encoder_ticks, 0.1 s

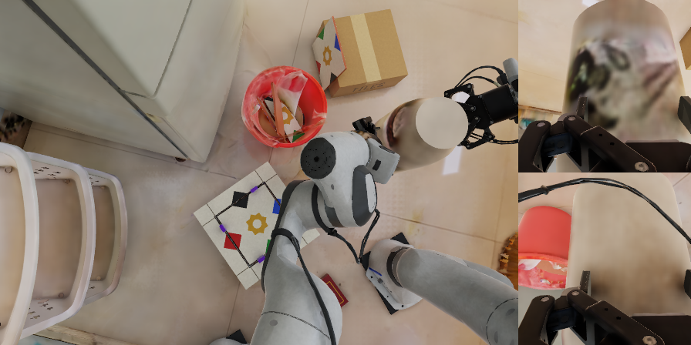R joints -46 -13 -6 -132 30 89 -137, 319 -488 305, 13 68 -72, -98 18 0, 87. L joints -40 16 -18 -107 -46 146 79, 346 -345 302, -13 -68 -73, 98 -18 0, 85. Camera 373 42 1100, 8 -11 -99, -49 -87 5
1526,1902,1982,541,2392,3058,484,87,1597,2236,1840,834,1522,3709,2950,85

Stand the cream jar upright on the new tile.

1549,1837,2010,476,2423,3060,509,87,1624,2170,1829,761,1452,3712,3005,84
